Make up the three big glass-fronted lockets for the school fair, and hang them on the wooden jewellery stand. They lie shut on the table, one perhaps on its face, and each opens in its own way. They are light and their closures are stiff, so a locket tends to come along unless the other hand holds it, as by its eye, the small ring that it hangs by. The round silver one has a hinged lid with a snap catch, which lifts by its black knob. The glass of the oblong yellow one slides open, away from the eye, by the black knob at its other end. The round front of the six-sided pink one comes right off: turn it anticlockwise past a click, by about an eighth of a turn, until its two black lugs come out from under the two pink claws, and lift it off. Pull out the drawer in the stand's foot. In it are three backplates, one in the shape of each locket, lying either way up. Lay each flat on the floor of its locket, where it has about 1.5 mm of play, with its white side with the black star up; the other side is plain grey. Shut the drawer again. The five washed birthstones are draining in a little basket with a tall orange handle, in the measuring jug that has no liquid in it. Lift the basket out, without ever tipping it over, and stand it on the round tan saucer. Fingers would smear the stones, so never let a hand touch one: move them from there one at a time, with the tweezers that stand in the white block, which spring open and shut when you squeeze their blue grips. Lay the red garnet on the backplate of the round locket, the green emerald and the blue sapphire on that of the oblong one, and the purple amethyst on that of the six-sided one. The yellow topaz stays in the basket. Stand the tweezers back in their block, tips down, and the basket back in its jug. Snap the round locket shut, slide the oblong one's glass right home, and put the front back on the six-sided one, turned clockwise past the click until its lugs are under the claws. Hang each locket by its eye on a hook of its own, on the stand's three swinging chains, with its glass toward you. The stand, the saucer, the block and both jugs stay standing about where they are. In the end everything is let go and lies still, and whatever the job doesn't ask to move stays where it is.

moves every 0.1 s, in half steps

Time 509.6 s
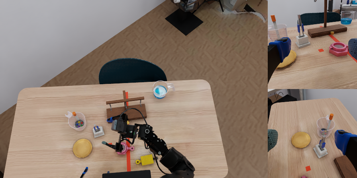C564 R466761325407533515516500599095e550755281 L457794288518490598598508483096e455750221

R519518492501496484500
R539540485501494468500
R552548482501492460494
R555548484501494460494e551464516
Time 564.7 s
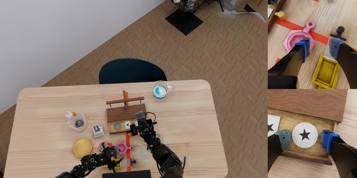C564 R506822356480580557595501531052e538756286 L484807308570562535544501410033e421746259

R496502500498500500495
R498502498498500500490
R502502498500500500490
R502502500500500500490
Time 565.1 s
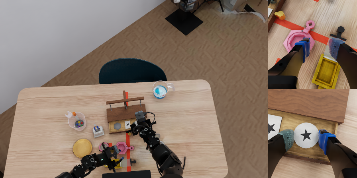C564 R505822356480580557595501531042e537756287 L484807308570562535544501410033e421746259

R502502498498500500490
R502502498498502500495
R502502498498502500495
R502480498500502500495
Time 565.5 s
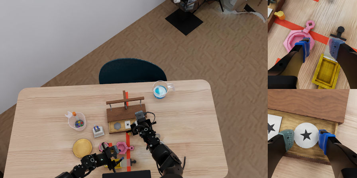C564 R505822356480580557595502532041e537756287 L484807308570562535544501410033e421746259

R502456500500502500505
R504464502
R506488500
R506502497
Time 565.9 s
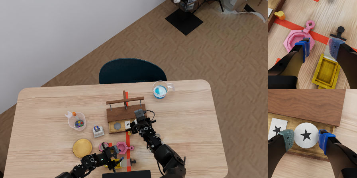C564 R505816356480580557595501532041e541756285 L484807308570562535544501410033e421746259

R504502498
R504502500
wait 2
R513456485
R524414472500498500500
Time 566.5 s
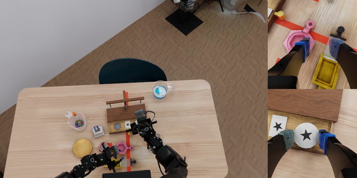C564 R506815354481582555595502530041e543756284 L484807308570562535544501410033e421746259

R544400457504492500500
R561412445502492498500
R567452437500494498500
R563480439502494498500
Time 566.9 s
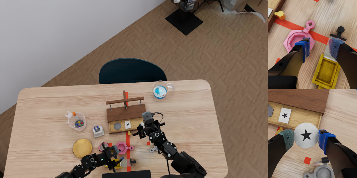C564 R513797345476580556594503535041e560752276 L484807308570562535544501410033e421746259

R560498435498494496500
R540502455496494496500
R537514459498494498500
R540522455
